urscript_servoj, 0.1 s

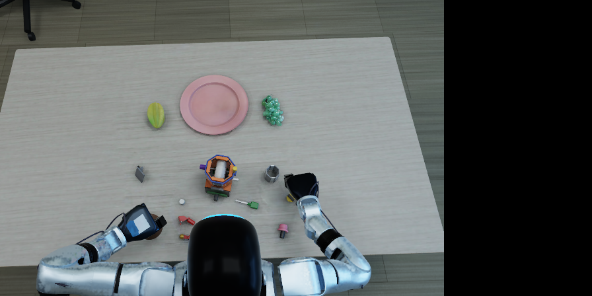R joints -19 -58 36 -4 -39 24 -5, 254 -224 35, -11 25 -96, 94 35 -1, 45, tips -52 56 120, -53 109 128, -62 41 42. L joints -25 103 -72 -24 52 9 50, 164 223 111, 26 8 -96, 25 -97 -1, 34, tips 7 66 133, 7 105 130, 45 43 58. Camera -10 0 1082, 38 0 -92, -4 -100 -1
servoj([-0.3359, -1.0192, 0.6287, -0.0644, -0.6817, 0.4250, -0.0922]) # right
rq_move(138) # right
set_thumb([-0.052, 0.056, 0.120]) # right
set_index([-0.053, 0.109, 0.128]) # right
set_middle([-0.062, 0.041, 0.042]) # right
servoj([-0.4305, 1.7897, -1.2505, -0.4166, 0.9080, 0.1575, 0.8797]) # left
rq_move(163) # left
set_thumb([0.007, 0.066, 0.133]) # left
set_index([0.007, 0.105, 0.130]) # left
set_middle([0.045, 0.043, 0.058]) # left

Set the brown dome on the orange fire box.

rq_move(146) # right
servoj([-0.4331, 1.7948, -1.2474, -0.4163, 0.9003, 0.1541, 0.8846]) # left
rq_move(255) # left
